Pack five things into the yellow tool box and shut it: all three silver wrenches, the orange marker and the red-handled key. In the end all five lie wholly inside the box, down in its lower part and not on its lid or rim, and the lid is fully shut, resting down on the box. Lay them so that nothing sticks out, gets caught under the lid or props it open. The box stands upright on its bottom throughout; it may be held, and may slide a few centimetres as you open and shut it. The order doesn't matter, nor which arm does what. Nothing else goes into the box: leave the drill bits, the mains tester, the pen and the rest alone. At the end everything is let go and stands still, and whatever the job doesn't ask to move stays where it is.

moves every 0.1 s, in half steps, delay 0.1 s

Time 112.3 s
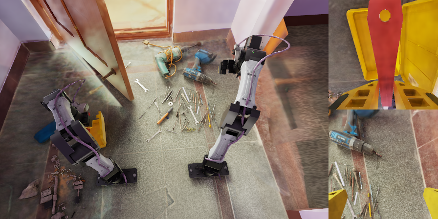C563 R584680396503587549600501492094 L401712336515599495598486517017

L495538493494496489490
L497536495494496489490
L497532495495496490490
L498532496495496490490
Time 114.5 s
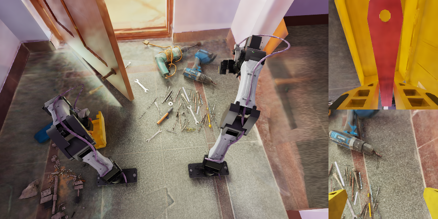C563 R584680396503587549600501492094 L400724333523597490595479521017

L499542507
L495522512
L494506513504500504490
L501510511
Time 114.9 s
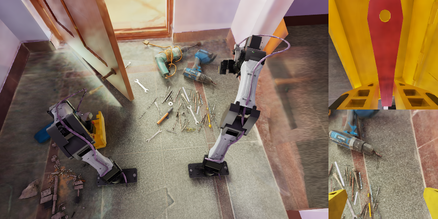C563 R584680396503587549600501492094 L401730332523597490595479522017

L506520508
L507518507
L507520507
L505518510
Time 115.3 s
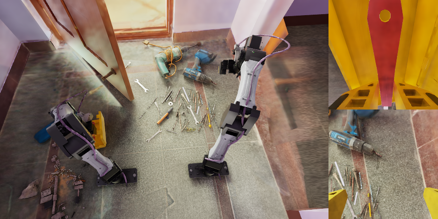C563 R584680396503587549600501492094 L401733332523597490595479522017

L508520509
L506514508
L506512508
L506512508
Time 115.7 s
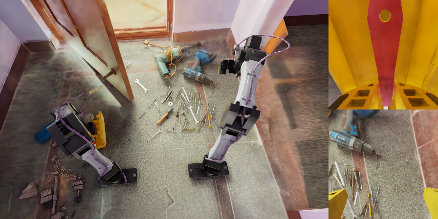C563 R584680396503587549600501492094 L402735333523597490595479521017

L509516508
L509516508
L506510508
L505504507
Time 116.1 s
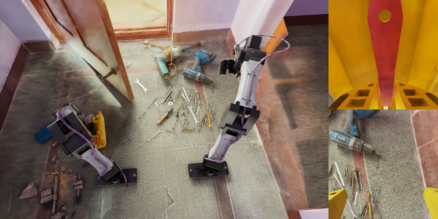C563 R584680396503587549600501492094 L402737333523597490595479521017

L505502507
L506500505
L506500505
L504500504
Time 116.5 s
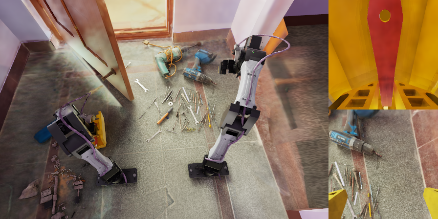C563 R584680396503587549600501492094 L402738333523597491595480521017

L504500504
hold
hold
hold
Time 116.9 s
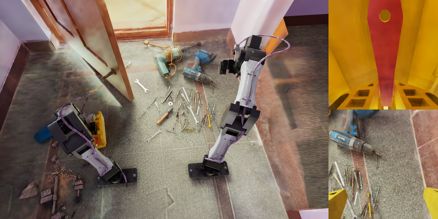C563 R584680396503587549600501492094 L403738334523597491595480522017

hold
hold
L499498499500500500514
L500498500500500500508
L500498500500500500506
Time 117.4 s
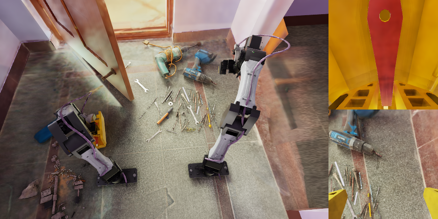C563 R584680396503587549600501492094 L403738334523597491595480522022

hold
hold
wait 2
L493480499
L487462497
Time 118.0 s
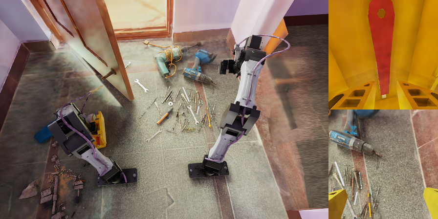C563 R584680396503587549600501492094 L403738334523597491595480522025

L481438497
L479420500
L483404498503496505500
L491396498502492510500
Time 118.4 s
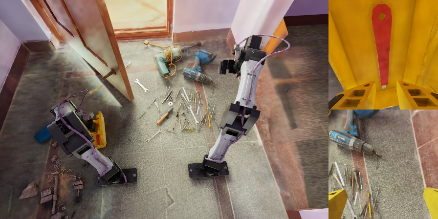C563 R584680396503587549600501492094 L401731335523597490595479522025

L507394501501490514500
L519396503500488516500
L533406508498486520500
L545412510499486523500
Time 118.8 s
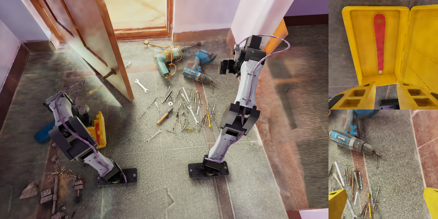C563 R584680396503587549600501492094 L402717337518598494595484526025

L553424515499482526500
L555434519499480528500
L557446524502478531500
L555452528505476531500
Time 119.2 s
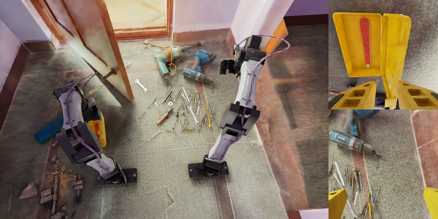C563 R584680396503587549600501492094 L413707342509599494596493528025

L553454531510474531520
L552454535515472532520
L552452535520472531511
L553452536523470528500
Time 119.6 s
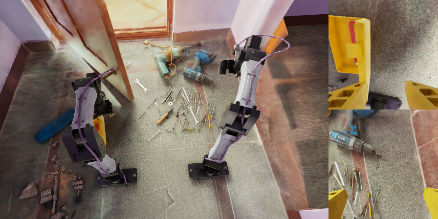C563 R584680396503587549600501492094 L426703347497600496594504534044

L552450538527470527500
L551450539528470525500
L551452542531472522500
L551456542530472521500
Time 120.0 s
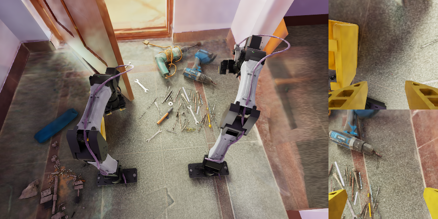C563 R584680396503587549600501492094 L439698352488599505590509542044

L551462548529474518500
L551468551528476517500
L550472558526478515500
L549474562528480514500
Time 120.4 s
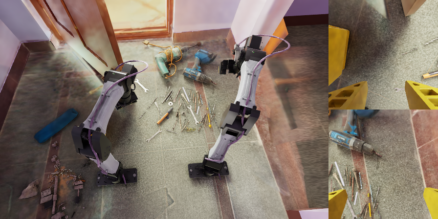C563 R584680396503587549600501492094 L451693358482597515587508549044

L547478568526482513500
L547484571523486513500
L544488577523490513500
L543494578521492513500
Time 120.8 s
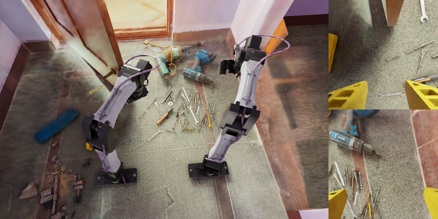C563 R584680396503587549600501492094 L462692367479595523584506554044

L539500580519494512500
L535504584516496512500
L522514587515494510500
L511522587512492508500
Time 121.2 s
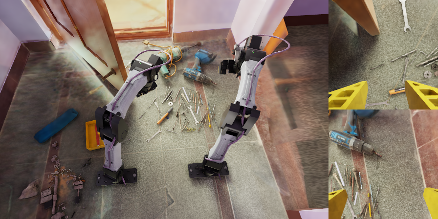C563 R584680396503587549600501492094 L471694379477593528584504555044

L497530585512490505500
L490534587510488504500
L477540586510486501500
L470542591511486499500
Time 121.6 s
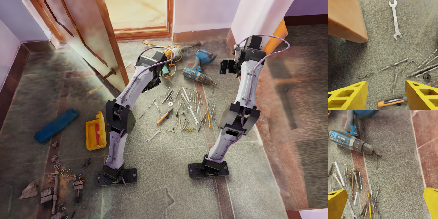C563 R584680396503587549600501492094 L474700389476593528582504556044

L468550587510486501500
L474552587511490499500
L475556582511492499500
L472558580511492499500
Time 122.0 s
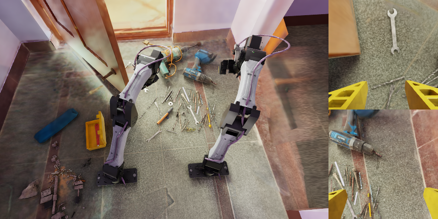C563 R584680396503587549600501492094 L471710400475593528579503562044

L470554575513494501500
L472548571513494501500
L475538561511496502500
L482522548511498502500
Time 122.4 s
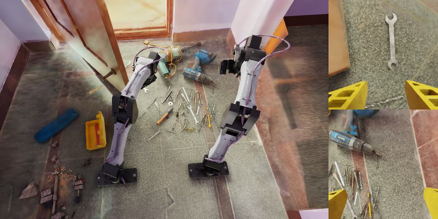C563 R584680396503587549600501492094 L468719408474593527576502565044

L481518542511498502500
L481514539509498502500
L478520537509498502500
L477524535506498502500
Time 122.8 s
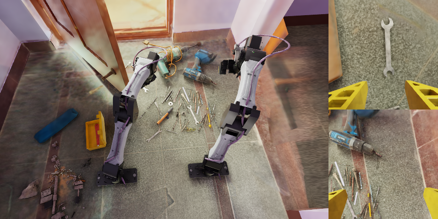C563 R584680396503587549600501492094 L467722412475592530576499565044

L475522528504498504500
L478522528504498504500
L479520530506498505500
L482516532507498504500
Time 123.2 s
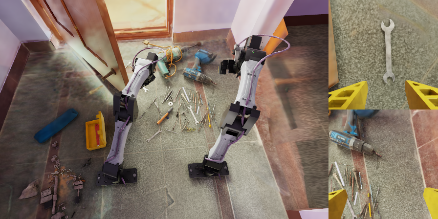C563 R584680396503587549600501492094 L466726413475592529575500566044

L481510531509498502500
L480504528509498502500
L482502524507500504500
L483502519506500505500
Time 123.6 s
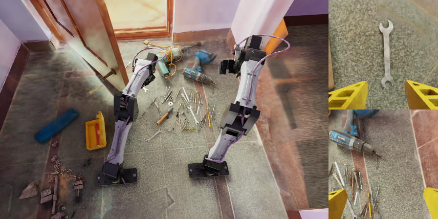C563 R584680396503587549600501492094 L466727414475592529575499566044

L484502518506500505500
L484502518506500505500
L484502515504498504500
L485504511
